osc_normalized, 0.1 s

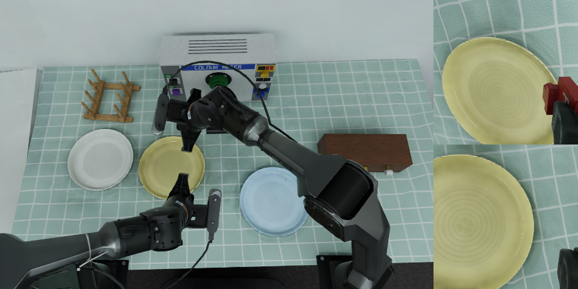R 345 95 156, 27 41 -87, 96 -16 22, 0. L 170 87 111, 42 -3 -90, -89 17 -42, 8. Camera 3 -5 858, 38 2 -92, 0 -100 -2

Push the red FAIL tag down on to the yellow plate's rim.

[-0.014, 0.046, -0.080, -0.009, 0.039, 0.004, 1.00, -0.004, 0.015, -0.010, -0.006, 0.009, 0.074, 1.00]
